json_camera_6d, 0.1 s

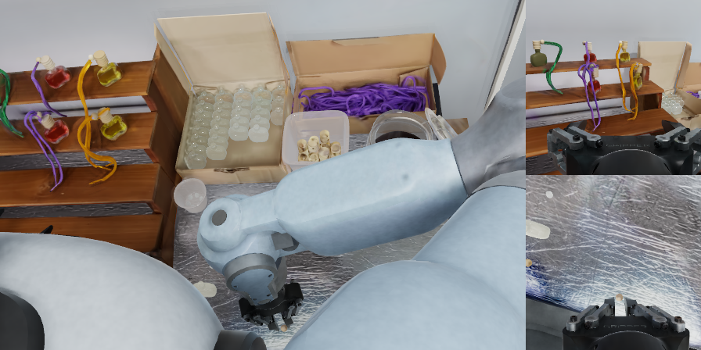R 31 242 826, 19 59 79, 96 -29 -2, 15. L -373 66 817, 42 -64 64, 90 22 -36, 104. Camera 840, -17 -53 -83
{"right": {"position": [0.031, 0.242, 0.826], "rotation": [-0.216, -0.755, 0.619, 0.957, -0.289, -0.019], "gripper": 0.015}, "left": {"position": [-0.373, 0.066, 0.817], "rotation": [-0.091, -0.731, -0.676, 0.904, 0.224, -0.364], "gripper": 0.104}}

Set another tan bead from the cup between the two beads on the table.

{"right": {"position": [0.037, 0.214, 0.811], "rotation": [-0.204, -0.767, 0.609, 0.958, -0.284, -0.036], "gripper": 0.015}, "left": {"position": [-0.373, 0.066, 0.817], "rotation": [-0.091, -0.731, -0.676, 0.904, 0.224, -0.364], "gripper": 0.104}}
